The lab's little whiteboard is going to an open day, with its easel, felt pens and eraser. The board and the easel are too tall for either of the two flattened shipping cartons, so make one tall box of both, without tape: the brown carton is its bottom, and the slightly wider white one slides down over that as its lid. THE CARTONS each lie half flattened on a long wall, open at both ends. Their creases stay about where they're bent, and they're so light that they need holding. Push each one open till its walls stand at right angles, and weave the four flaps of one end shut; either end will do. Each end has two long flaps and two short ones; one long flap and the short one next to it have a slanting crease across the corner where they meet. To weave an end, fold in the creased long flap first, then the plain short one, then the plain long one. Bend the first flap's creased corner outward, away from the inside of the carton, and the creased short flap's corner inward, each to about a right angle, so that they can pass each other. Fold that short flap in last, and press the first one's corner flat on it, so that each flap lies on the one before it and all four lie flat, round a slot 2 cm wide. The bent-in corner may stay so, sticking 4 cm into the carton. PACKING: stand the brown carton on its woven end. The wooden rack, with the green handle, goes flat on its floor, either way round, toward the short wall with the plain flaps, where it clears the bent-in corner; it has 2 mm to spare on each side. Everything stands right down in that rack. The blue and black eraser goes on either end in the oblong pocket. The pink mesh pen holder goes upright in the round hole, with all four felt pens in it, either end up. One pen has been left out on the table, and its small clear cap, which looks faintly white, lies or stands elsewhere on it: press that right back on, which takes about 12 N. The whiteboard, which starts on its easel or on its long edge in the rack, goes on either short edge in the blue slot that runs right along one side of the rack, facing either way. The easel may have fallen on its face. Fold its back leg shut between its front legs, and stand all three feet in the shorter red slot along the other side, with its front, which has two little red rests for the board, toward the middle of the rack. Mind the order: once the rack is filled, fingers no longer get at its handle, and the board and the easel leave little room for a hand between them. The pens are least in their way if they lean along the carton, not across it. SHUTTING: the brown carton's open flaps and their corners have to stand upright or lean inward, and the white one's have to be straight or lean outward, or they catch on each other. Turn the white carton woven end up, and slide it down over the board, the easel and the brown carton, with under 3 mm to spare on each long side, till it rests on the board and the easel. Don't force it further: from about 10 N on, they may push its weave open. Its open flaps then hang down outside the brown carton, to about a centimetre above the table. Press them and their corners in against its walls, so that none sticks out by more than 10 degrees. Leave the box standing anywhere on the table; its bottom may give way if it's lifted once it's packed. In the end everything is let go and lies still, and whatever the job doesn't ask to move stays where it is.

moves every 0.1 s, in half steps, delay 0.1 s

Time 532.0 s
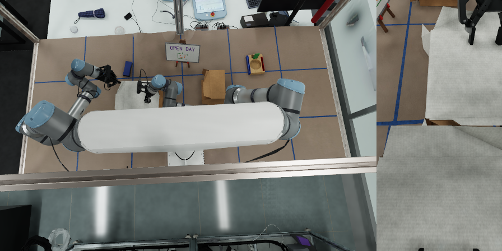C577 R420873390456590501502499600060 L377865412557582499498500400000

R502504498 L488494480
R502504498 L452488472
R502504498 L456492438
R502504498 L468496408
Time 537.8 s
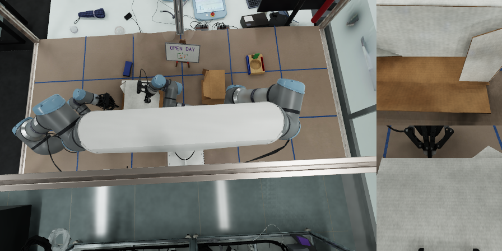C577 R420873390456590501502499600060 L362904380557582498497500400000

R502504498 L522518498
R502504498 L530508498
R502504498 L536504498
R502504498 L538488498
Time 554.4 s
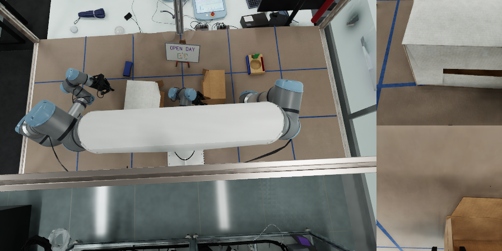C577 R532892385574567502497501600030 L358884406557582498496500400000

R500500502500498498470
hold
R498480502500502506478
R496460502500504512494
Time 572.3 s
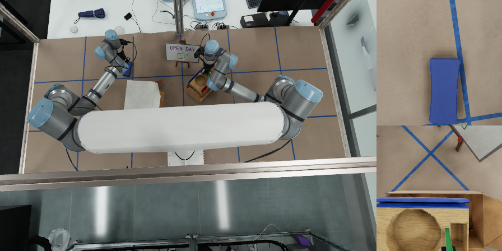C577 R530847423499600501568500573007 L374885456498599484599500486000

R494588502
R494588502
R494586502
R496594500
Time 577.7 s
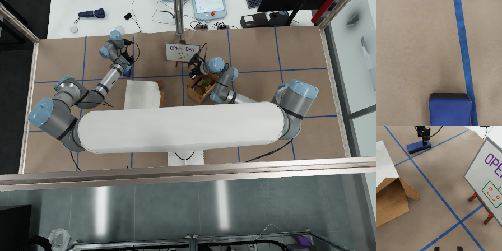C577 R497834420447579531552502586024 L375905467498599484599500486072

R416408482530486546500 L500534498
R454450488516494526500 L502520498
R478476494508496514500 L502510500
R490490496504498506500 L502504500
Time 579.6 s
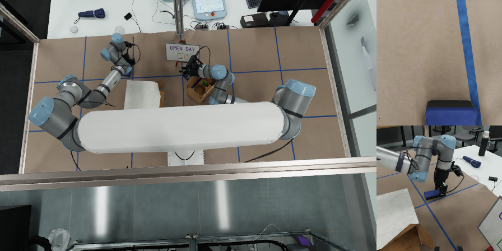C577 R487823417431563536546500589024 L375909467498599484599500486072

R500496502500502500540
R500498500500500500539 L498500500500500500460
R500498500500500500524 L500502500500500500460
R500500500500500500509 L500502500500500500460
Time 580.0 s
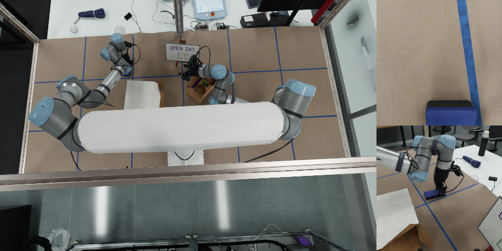C577 R487823417431563536546500589065 L375909467498599484599500486046

R500500500500500500508 L500502500500500500460
L500502500498500500460
hold
hold
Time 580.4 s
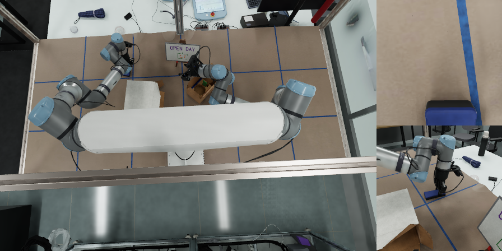C577 R487823417431563536546500589072 L375909467498599484599500485046

hold
hold
hold
hold
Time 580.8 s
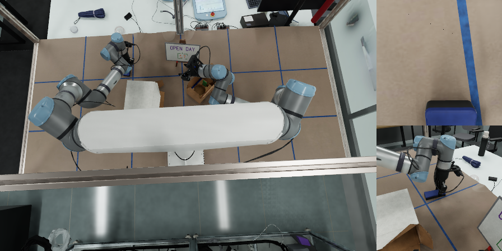C577 R487823417431563536546500589072 L375909467498599484599500485046

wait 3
L500466498
L500430498
L532396486498488500490
L562372474496474498490
L604368456492458496490
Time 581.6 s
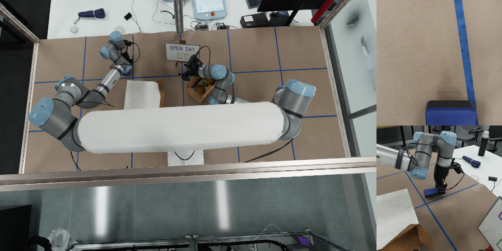C577 R487823417431563536546500589072 L377901466498599483599500488046

L636370442490444496490
L658374432488434494490
L670378426486428494490
L678382420486426492490
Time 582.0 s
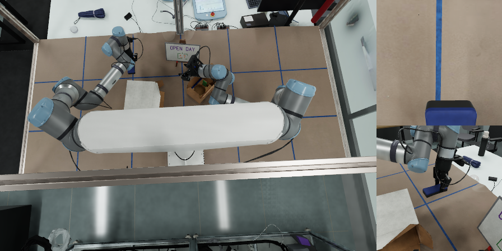C577 R487823417431563536546500589072 L393885460505598480599498511046

L682384418484424492490
L684384418484424492490
L684384418484424492490
L684382418484424492490
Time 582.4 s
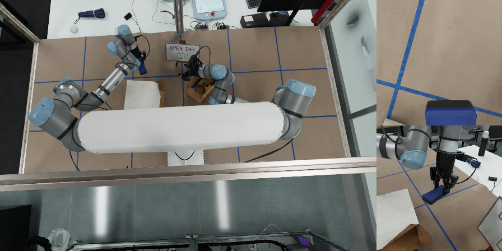C577 R487823417431563536546500589072 L414871451515596477591496542046

L686382418484424492490
L686380418484424492490
L686380418484424492490
R480518510 L686380418484424492490
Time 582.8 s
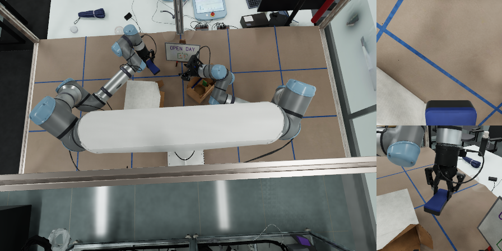C577 R487823417431563536546500589072 L436857441525594477572497569046

R460536522 L686380420484424492490
R442550530 L644408438488442494490
R428560536 L600436456492462496490
R422566540 L560462472496478498490
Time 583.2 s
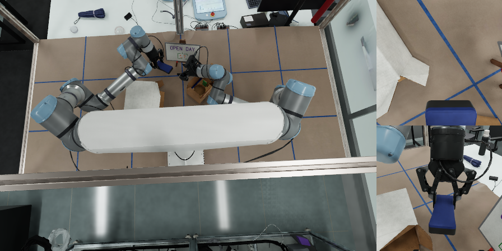C577 R482827420431563536546500589072 L455845433534592480550500587046

R418568542 L532480486498490498490
R436552532 L518488492
R456536522 L510494496
R474518512 L508496496
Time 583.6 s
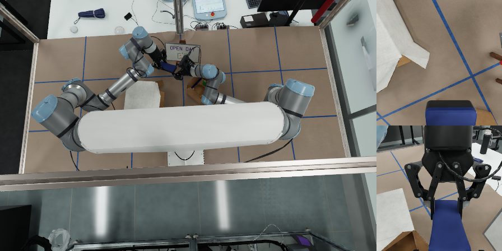C577 R474835424431563536546500589072 L458843431535592481546501589046

R486508506 L504498498
R492502502
R496500500
hold
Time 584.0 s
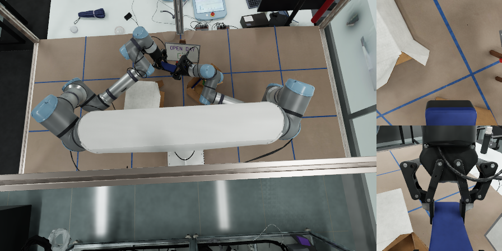C577 R472836425431563536546500589072 L459842431536592481546500589046

hold
hold
hold
hold
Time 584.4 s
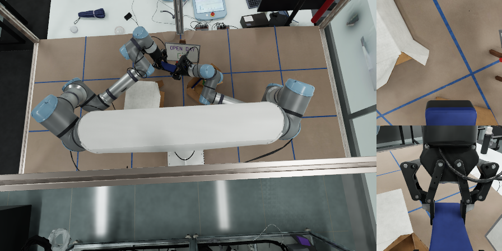C577 R472836425431563536546500589072 L459842431536592481546500589046

hold
R502498504500500500460
R504500506500500500460
R504500506500500500460
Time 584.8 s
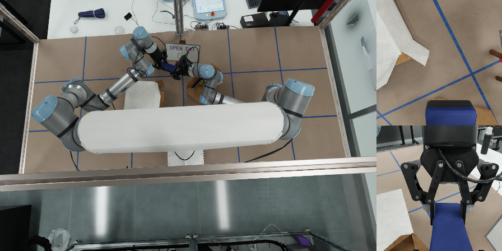C577 R472836425431563536546500589072 L459842431535592481546500589046

R504500506
R504500506500502500460
R502502504500500500460
R502502504500500500460
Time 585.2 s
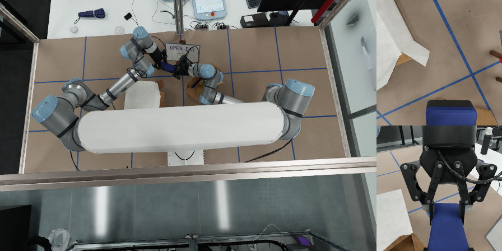C577 R472836425431562536546500589050 L459843431535592481546501589046

R502502504500500500460
R502502504
hold
hold
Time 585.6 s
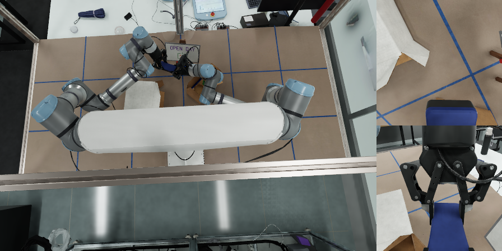C577 R472836425430562536546500589050 L459842431535592481546500589046

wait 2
L500500498500500500530
L500500498500500500530
L500500498500500500530
L500500498500500500531
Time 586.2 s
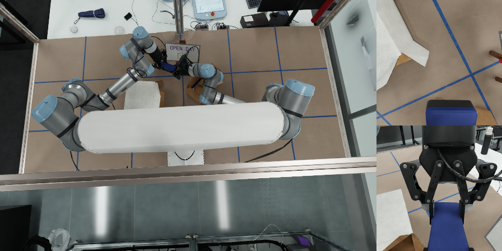C577 R472836425431562536546500589050 L459842431535592481546500589048

L500500498500500500528
L502500498500500500511
hold
hold
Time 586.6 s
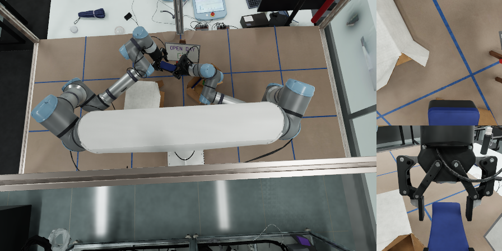C577 R472836426431562536546500589050 L459843431535592481546500589076

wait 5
L490472506
L478444512
R530486498480518500490 L468418518
R560472498460536500490 L462396524
R590462498442554500490 L468416520
R610454502430566500490 L478438514
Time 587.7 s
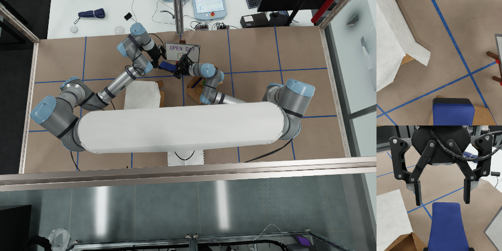C577 R476834425434566536553508584050 L455833433535592481546501589076

R620460502422572500490 L486462508
R626466500420576498490 L494480506
R628478500418576498490 L496488504
R628486500418578498490 L498492504
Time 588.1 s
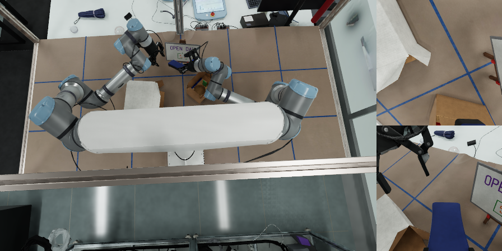C577 R490830425444577530575532558050 L454829434535592481546501589076

R628492500418578498490 L500494502
R628496500416578500490
R628498498416578500490
R626500498416578500490
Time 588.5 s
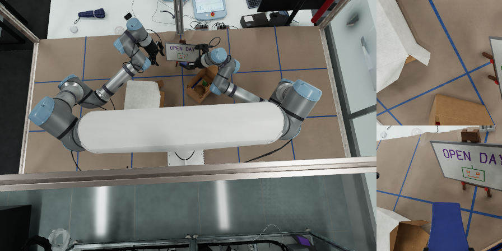C577 R505829425452586519588545518050 L454828434535592481546500589076

R626508498418576500490
R626514498418576498490
R626530500418576498490
R624540500418576498490
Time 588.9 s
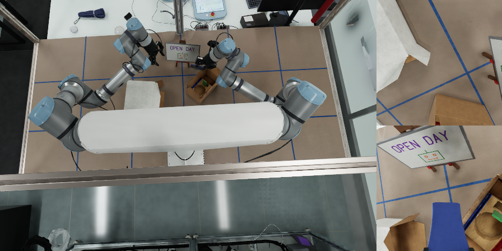C577 R520830424456590502587543475050 L454828434535592481546500589076

R612566500426568498490
R600588500434560500490
R572610500454544500490
R548624502470528500490
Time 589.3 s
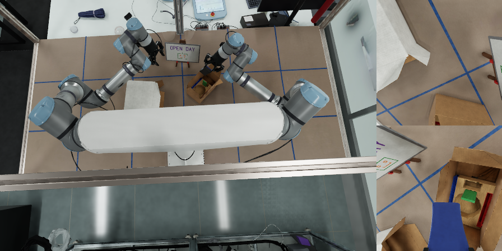C577 R532839424455588488575530441050 L454828434535592482546500589076

R528600502484516500490
R514572500492508500490
R508544500
R504522500
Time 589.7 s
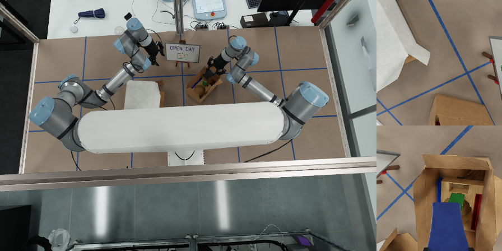C577 R536850424454587485571526434050 L454829434535592481546500589076

R502512500
R502506500
hold
hold
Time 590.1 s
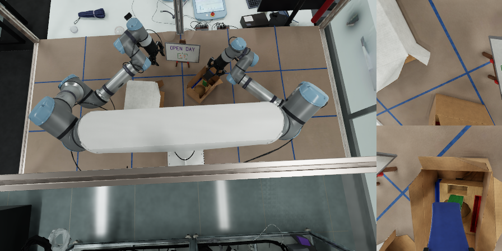C577 R536851424454587485570526434050 L454829434535592481546500589076

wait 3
R500516496496498500490
R500534490494498498490
R498556490
R498574492
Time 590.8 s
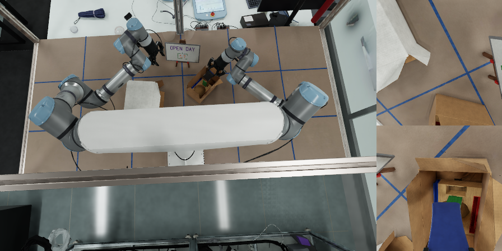C577 R536854424454587484571525434050 L454829434535592481546500589076

R498586494
R498594498
R500588498
R500580498
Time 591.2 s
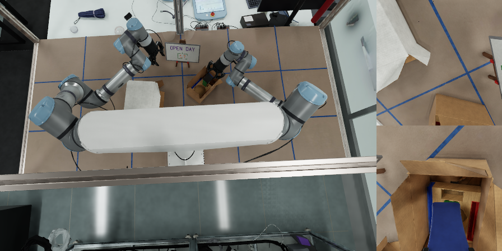C577 R536864423455587482571524434050 L454829434535592481546500589076

R502564496
R504552496
R508536492
R510524490
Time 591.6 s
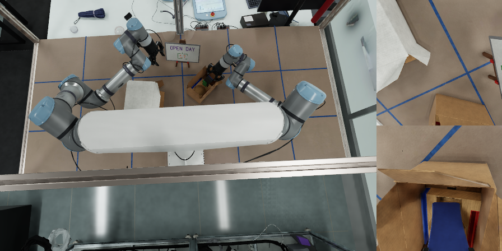C577 R536872423455587482571524434050 L454829434535592481546500589076

R504514496494500494490
R496508504488500488490
R488508510484500482490
R482506514482500480490
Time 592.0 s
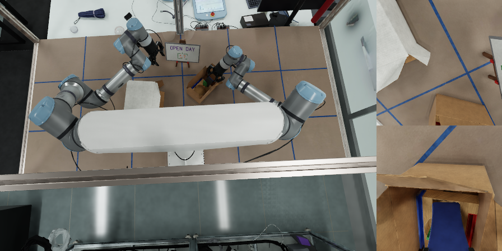C577 R537874422457588480572519433050 L454829434535592481546500589076

R480508518480500478490
R480512520480500478490
R480516520480500480490
R480520520482500480490
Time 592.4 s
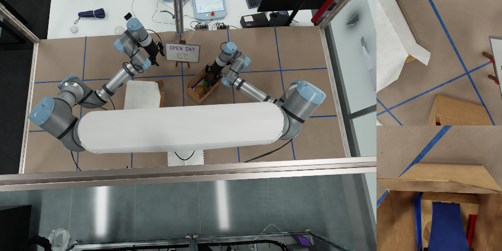C577 R534875424466590472573507432050 L454829434535592481546500589076

R484524516486500486490
R488528512490500490490
R492522506494500494490
R494516502
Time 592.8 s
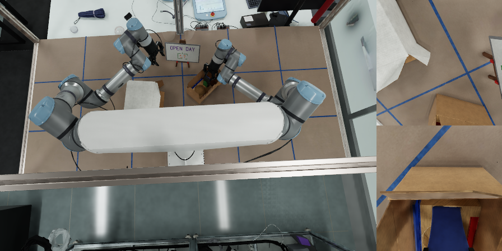C577 R533879426471590467573499432050 L454829434535592481546500589076

R494508500
R496502500
R496500500
hold
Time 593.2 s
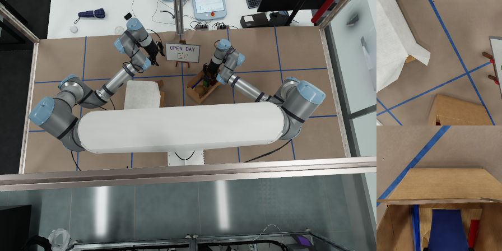C577 R533880426472590467573498432050 L454829434535592481546500589076

hold
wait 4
R500500500500500500514
R500500500500500500508
R500500500500500500508
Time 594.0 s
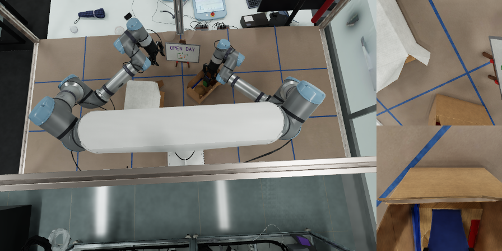C577 R533880426472590467573498432050 L454829434535592481546500589076

R500500500500500500508
R500500500500500500508
hold
hold
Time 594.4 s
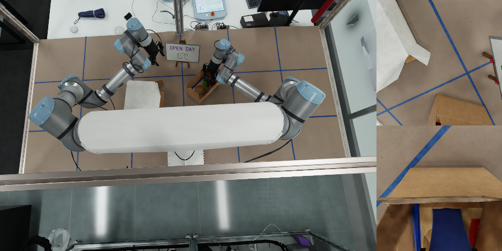C577 R532880426472590467573498432057 L454829434535592481546500589076

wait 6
R502472504
R504444506
R508404510
R512372514
R540366496504488500500
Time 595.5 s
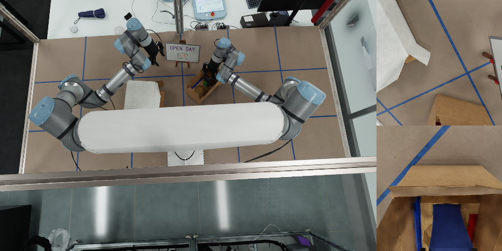C577 R533873427472590466573498432057 L454829434535592481546500589076

R566370478508478502500
R606408448512460502500
R640450422516448502500
R664482404520438502500
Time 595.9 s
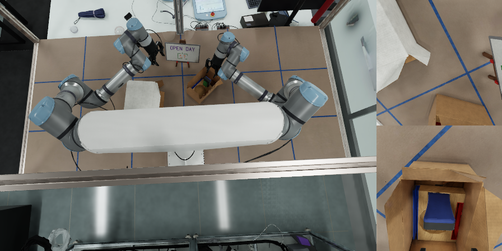C577 R541859423475591467580501441057 L454829434535592481546500589076

R676504394522432502500
R682514388522428502500
R684520386522426502500
R684522382522426502500
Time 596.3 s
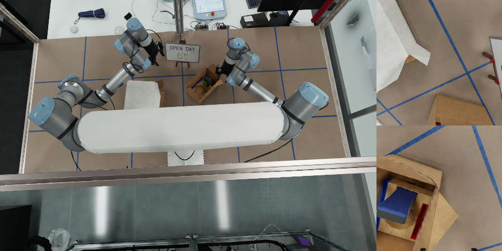C577 R562859410483594469594506466057 L454829434535592481546500589076

R684524382522424502500
R684524382522424504500
R684522382522424504500
R684522384522424504500
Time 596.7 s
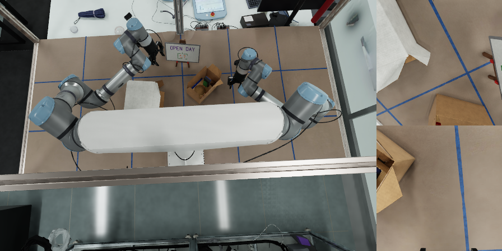C577 R584862396491596474600509497057 L454829434535592481546500589076

R682522384522426502500
R682522384522426502500
R682522384522426502500
R682520382522426502500
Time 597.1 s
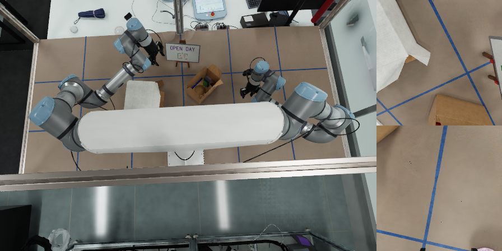C577 R606865382497598481595509529057 L454829434535592481546500589076

R682520382522424504500
R682520382522424504500
R682520382524424504500
R682518384524426504500
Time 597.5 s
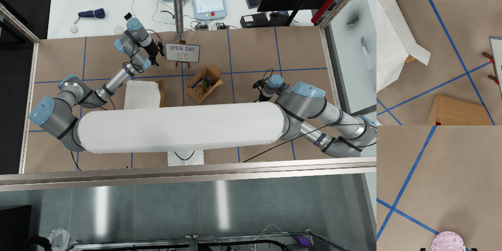C577 R627869368500599490581506558057 L454829434535592481546500589076

R684518384524426502500
R640512412518444502500
R598504438512462500500
R558500464506478500500
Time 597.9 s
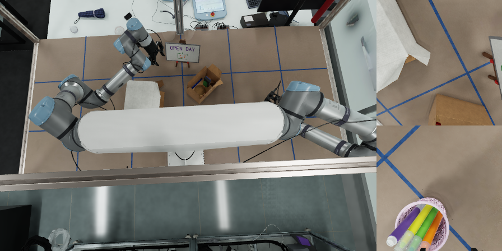C577 R646871356500600499562501578057 L454829434535592481546500589076

R532498482502490500500
R518500492
R510500496
R506500498
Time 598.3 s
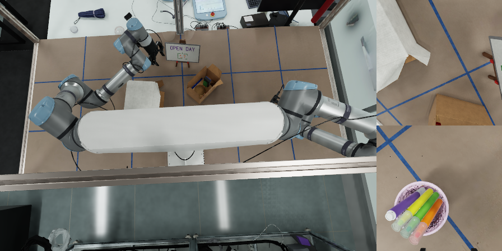C577 R650871354500600500558500581057 L454829434535592481546500589076

hold
hold
hold
hold
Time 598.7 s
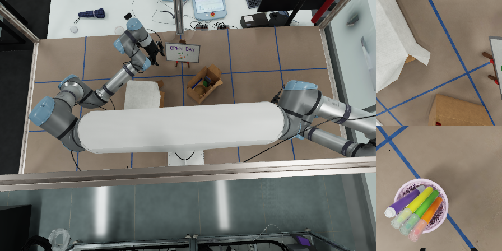C577 R650871354500600500558500581057 L454829434535592481546500589076

R476518516500500500469
R454538532500500500469
R436556544502500500469
R428570550
